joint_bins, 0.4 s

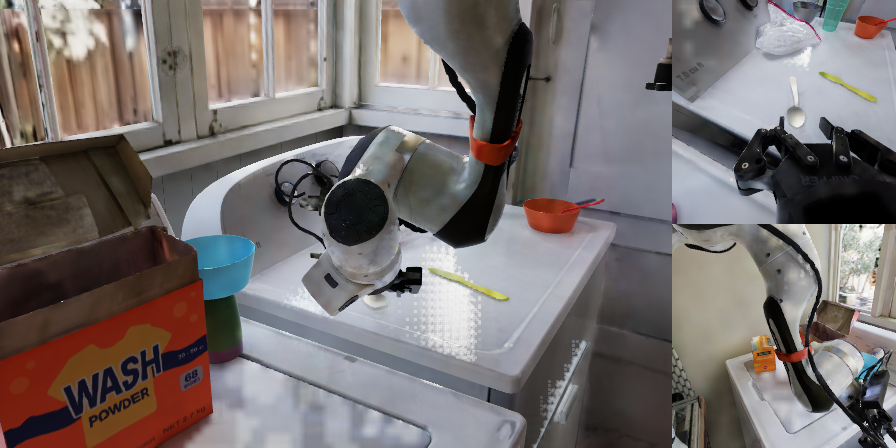R joints 1 32 -16 -124 -111 150 -25, 561 -240 48, 37 -68 -64, -88 -48 1, 62. Camera 92 458 462, 58 -74 -34, -78 -62 0

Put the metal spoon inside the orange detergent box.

126 134 128 135 127 130 128 188
